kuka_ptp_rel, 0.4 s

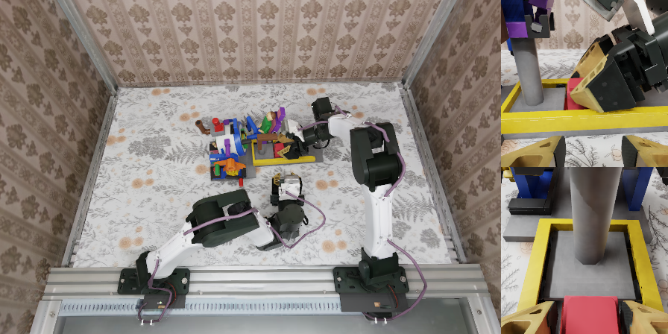R joints 12 131 90 -33 -60 -74, 423 -73 43, -4 87 -49, 100 7 3, 39. L joints -70 136 62 72 -71 -3, 299 -83 65, 100 -1 -4, -1 -100 2, 35. Camera -158 1 948, 49 3 -87, 0 -100 -3

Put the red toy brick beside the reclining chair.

R: PTP_REL {A1 -1.57, A2 -0.12, A3 1.74, A4 -4.60, A5 -0.42, A6 -3.15}
R: GRIP(38.8)
L: GRIP(34.2)
